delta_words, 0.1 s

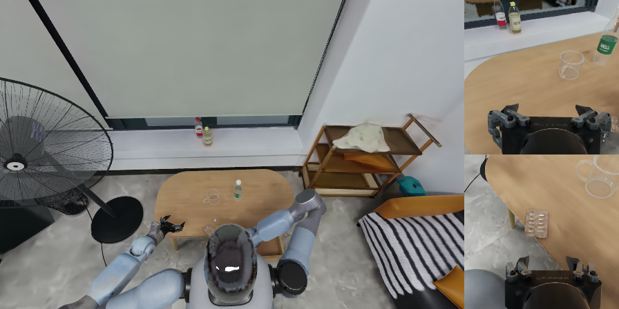R -37 1272 384, -43 85 31, 60 1 80, 69. L -317 1166 448, 29 64 71, 93 0 -38, 102. Camera 1325, 1 77 63, 100 -1 0

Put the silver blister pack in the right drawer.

R left 24 up 4 away 12 tipaway 1 open 1 L open 1
